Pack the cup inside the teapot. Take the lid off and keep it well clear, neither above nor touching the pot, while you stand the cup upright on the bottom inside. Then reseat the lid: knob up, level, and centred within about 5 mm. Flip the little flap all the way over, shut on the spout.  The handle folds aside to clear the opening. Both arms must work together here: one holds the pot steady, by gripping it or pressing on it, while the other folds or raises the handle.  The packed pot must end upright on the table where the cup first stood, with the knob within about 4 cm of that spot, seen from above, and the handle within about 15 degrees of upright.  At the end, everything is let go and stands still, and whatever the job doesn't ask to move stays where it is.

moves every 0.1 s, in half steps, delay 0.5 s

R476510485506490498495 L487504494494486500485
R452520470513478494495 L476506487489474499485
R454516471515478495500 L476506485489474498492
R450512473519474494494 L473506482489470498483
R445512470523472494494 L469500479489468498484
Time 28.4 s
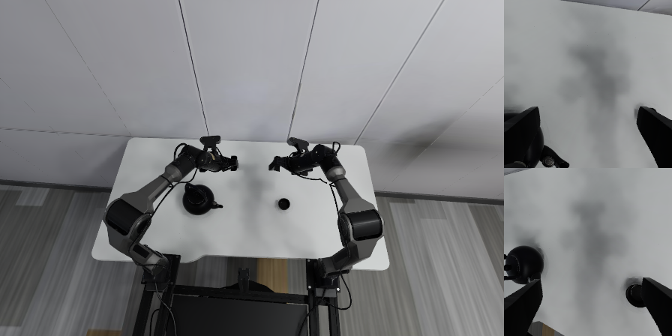C560 R534720375452584524587548509100 L480720378532587537595471488100

R454508478521478495500 L475496483490472497492
R451510475521476495493 L473498482489470498483
R445512470523472492494 L469500479487466498484
R456508477521476493500 L473498482490472497492
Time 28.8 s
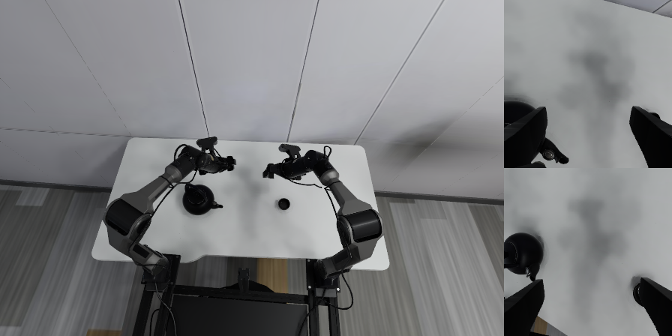C560 R526724369451585521587545520093 L476723377527590535596471503077

R451510475521474495494 L470500481489470498500
R443514471523472494494 L466500480489466498500
R454510478521476495500 L471498483491472499500
R451514475521476495494 L470500481489470498500
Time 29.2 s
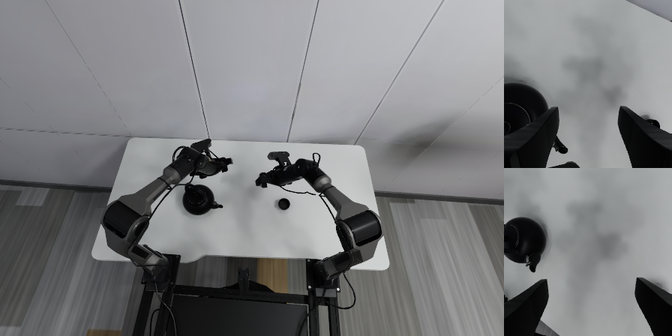C560 R517728363451584521584540536085 L472723374521592533593471522054

R445520470523472492494 L468500479487466498500
R454518478519476494500 L473500482490472497500
R449520475519474494493 L470500481489470498495
R443522471521472493494 L468502479487466498495
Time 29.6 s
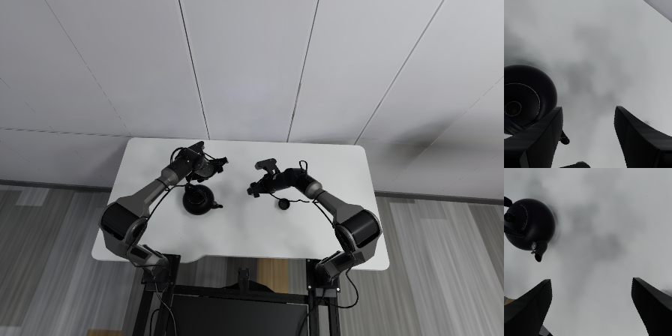C560 R508731357450584521579534551080 L467725371516594530587473540053

R452516478519476494500 L473500482489472499500
R449518475519476494494 L469500479489468499500
R442522471519472494494 L465502478487466498500
R450516479518478496500 L470500481490472497500
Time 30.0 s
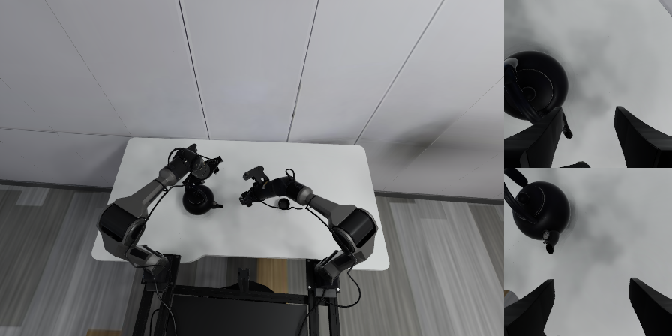C560 R501734352450584522573527563071 L463726369512596526580475555051

R447518488518478498500 L469502479489468498500
R442518499518478498500 L468502475487466498500
R453510504515482499500 L476500479489472498500
R457512511515484499500 L476502479489472498500
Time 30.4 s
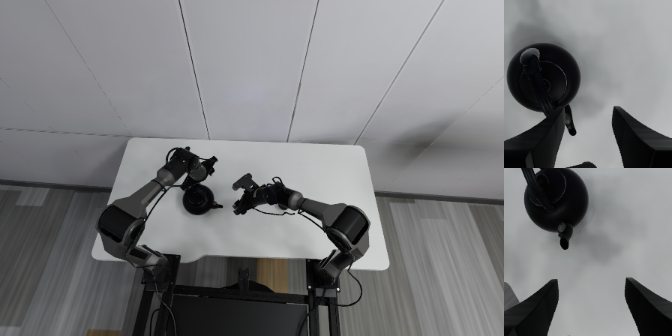C560 R492739346451584521563517576064 L459727366508597521568479570048

R459512516515486501500 L478502478489472498500
R460512518513486502500 L478502478488470496500
R471504514511490502500 L485498482490480497500
R475502513510490503500 L493496486495490498500
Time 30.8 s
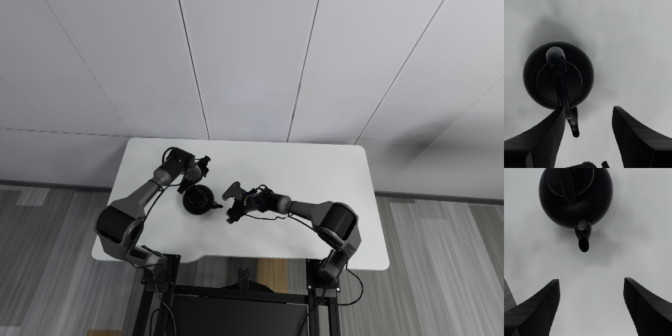C560 R485744344451585520554511584064 L453728364505599516555484582048

R475500513510492503500 L499494490
R473500514510492503500 L501494491
R475500513508492504500 L499494492
R475500513508492504500 L499494492
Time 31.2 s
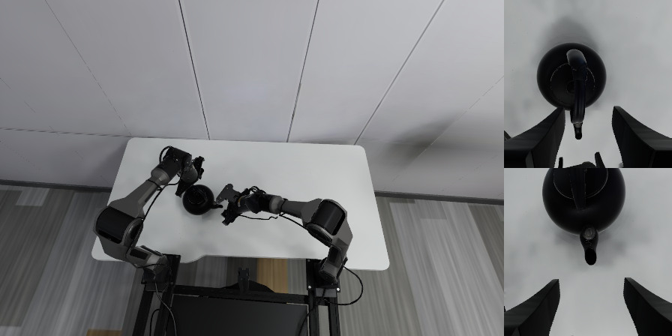C560 R481748345451585521548506587064 L450729362503599512543488590048

R477500512509494501500 L500496494
R477498514507494502500 L501498496
R482494510508496504500
R486492509506498504500
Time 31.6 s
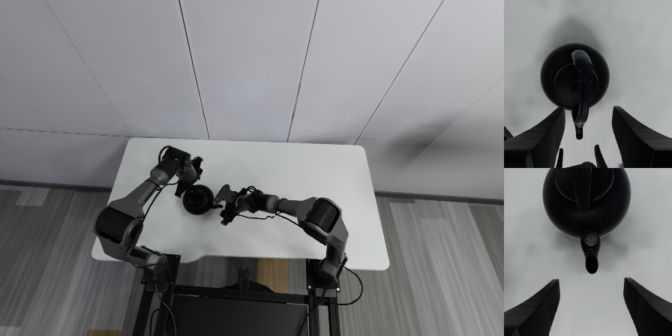C560 R479750346451585521545504589064 L450728362503599511542488590048

R490490508506498504500
R489490506
R491490505
R491490505
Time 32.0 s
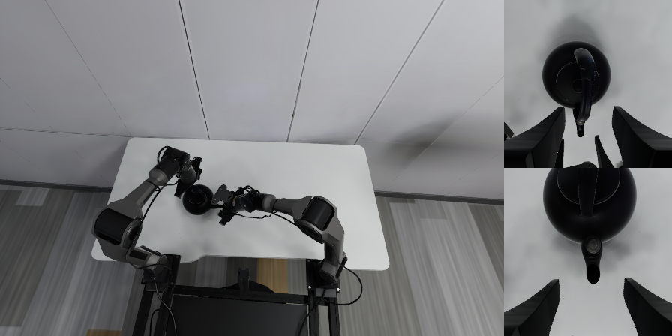C560 R476751347451585521542503591064 L450728361504599511541488590048

R491492505
R495494504
R496496501
hold
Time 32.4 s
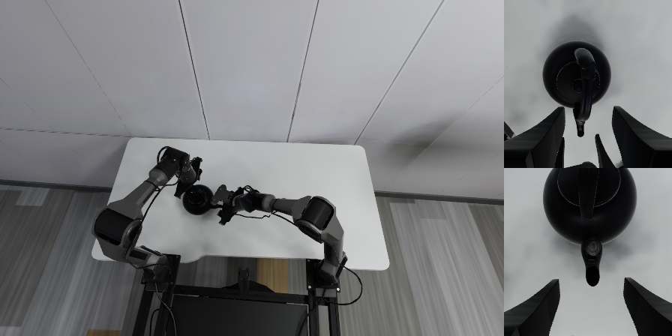C560 R476751347451584521542502591064 L450728361504599511541488590048

hold
hold
R489512506500500500491
R479526512500500500491
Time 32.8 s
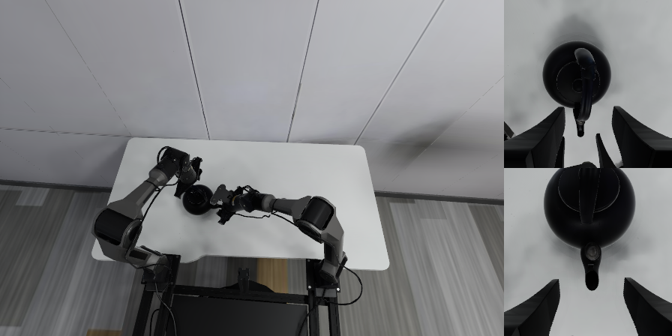C560 R475751348449583522542501591064 L450728361504599511541488590048

R471536514500500500491 L501510502500500500494
R468542513499500498494 L503520501500500500494
R468540513499500498492 L503526503500500500495
R469540515500500500494 L506530504
R480528511500500500492 L507532508
R491518505500500500494 L507536508
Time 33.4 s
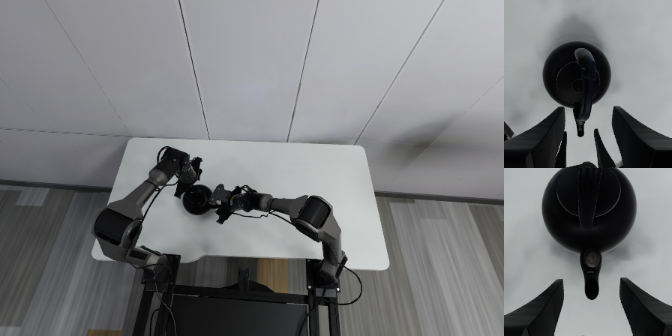C560 R472754349449583522542501591053 L450728361504599511541489590046

R498504501500500500467 L507536508500500500494
R500496500500500500469 L506536506500500500494
R500494500500500500482 L506528506500500500489
R500492500500500500482 L506522506502500499491
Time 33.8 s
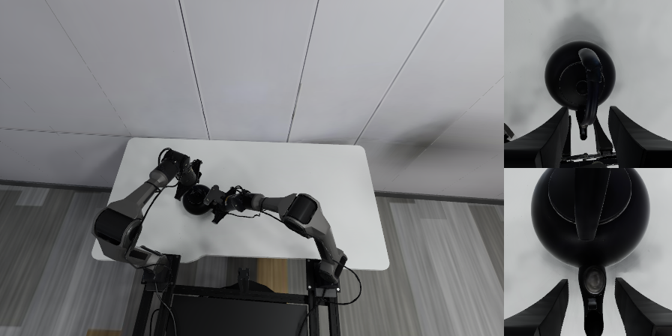C560 R467760351450584522541501591043 L449731360504599510541489591041

R500492500500500500482 L499514492508502497500
R500492500 L492512475513502494500
R500492500 L488510464520502491500
R500492500 L483512455524502490500
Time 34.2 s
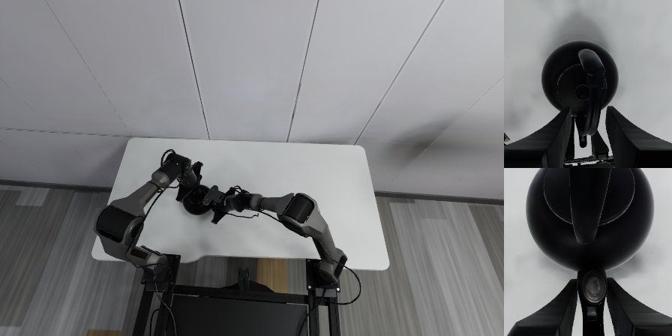C560 R467761351450584522541501591028 L449736360504599510540489591031

R501492502 L482520453526502489500
R501492504 L483526455528502488500
R501494504 L484532461528500488500
R501494502 L485536463528500488500
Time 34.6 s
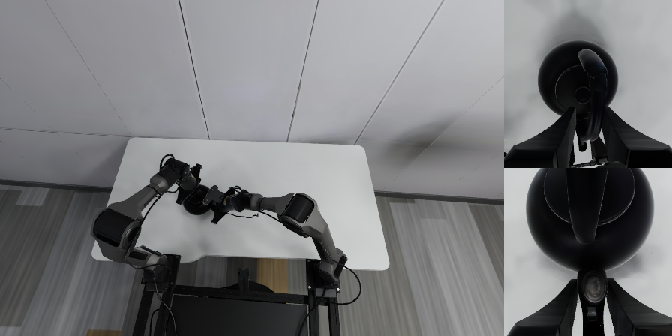C560 R467761351450584522541501591028 L449737358507598518539480590027

R501494502 L487542468528500488500
R500494500 L489544474528500490500
R500494500 L491546480528500490500
R501496502 L493548486530500488500
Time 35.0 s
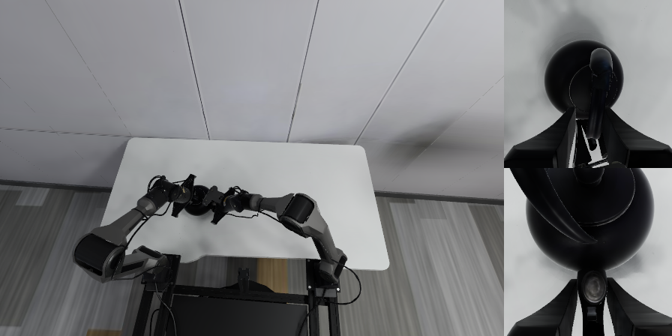C560 R467761351450584522541501591028 L446740351514593535538463585027

R500496500 L497550491525502492500
R500496500 L500552494519502494500
L498534494510502499500
R499496503 L494516496
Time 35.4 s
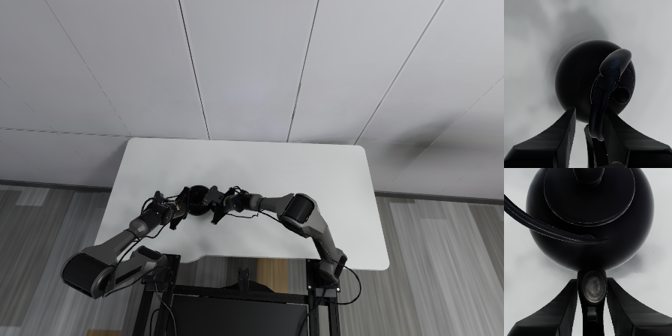C560 R467761351450584521541501591028 L444746346520585549533447578027

R501496502501500502522 L494494487499502503509
R503498501501500502522 L493480479497502503509
R525486492499502498516 L490462476484502508506
R550486479495502491500 L491448480473502514500
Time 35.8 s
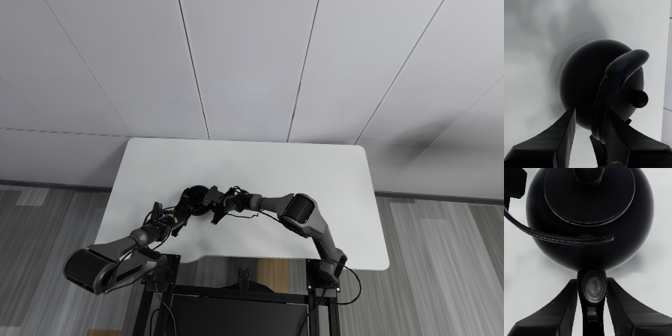C560 R467761351450584521541501591028 L444753345524576560530435570027

R571488472491502486500 L501446504462502519500
R581492470490502484500 L510452528458502521500
R590510484490502482496 L514460542462502519507
R595524495490502482500 L516472541466504518507
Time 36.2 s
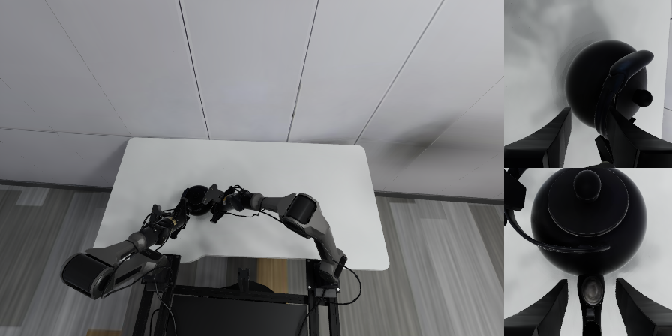C560 R467756351448582523541501591049 L442751342524578557531438572036

R599530504490502482500 L514480540468504517500
R599532506490502484495 L516490539467504515500
R596534507490502484495 L516494541469504515500
R594536508490500484500 L519498542469504515500
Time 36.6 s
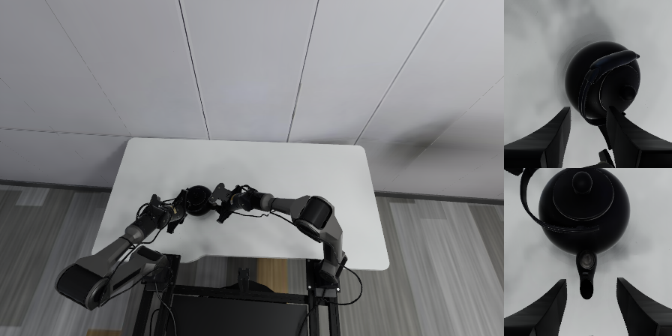C560 R477749349450584523543501590048 L443741345516590540534457584040

R565532499490498489500 L512502528479504512500
R564532497490498489495 L512508530479504512500
R574532500490500489495 L515514533475504513500
R587534502487500487500 L521516542471504514500
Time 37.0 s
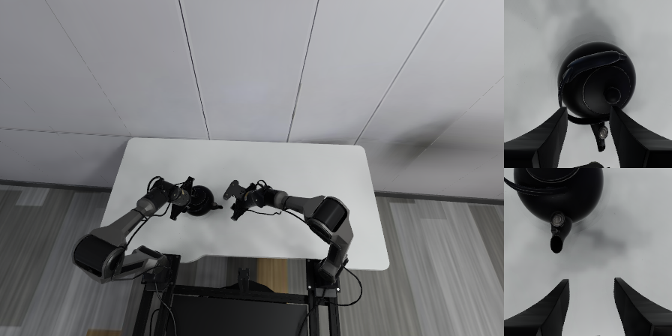C560 R492750352456587523546500589042 L446739351508597522538477590043

R564530497488500489500 L514512529480504509500
R564530497488498489500 L507508514489504506500
R571530499488498489500 L504506505497504503500
R587532500487498487500 L504504505
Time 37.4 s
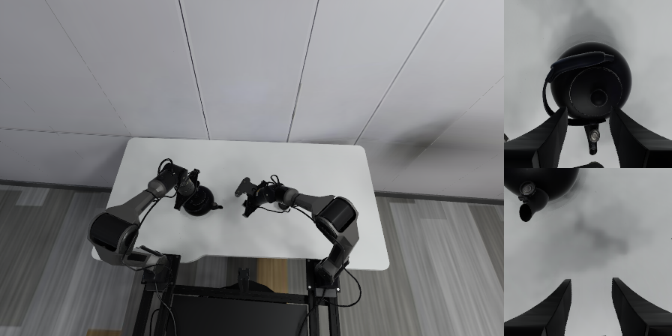C560 R503751355459589522547500588038 L448740356503600508538491592043

R561530494489498491500 L504504505
R561528494489498491491 L504504505
R570528495486500490491 L501504504
R577530497486500490500 L501502504
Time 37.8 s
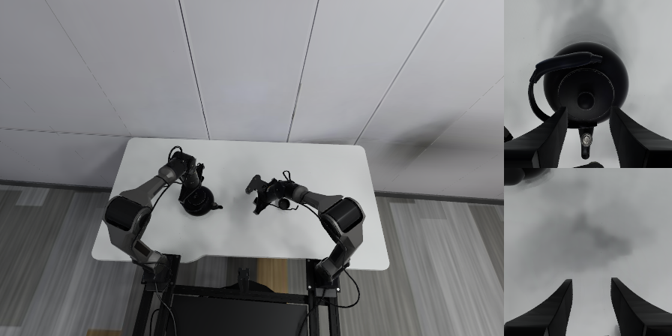C560 R514752358463590521548499587038 L449741359499600500539500592043

R561528492487498492500
R551528489487496492500
R545526489487496494500
R542526488487498494500
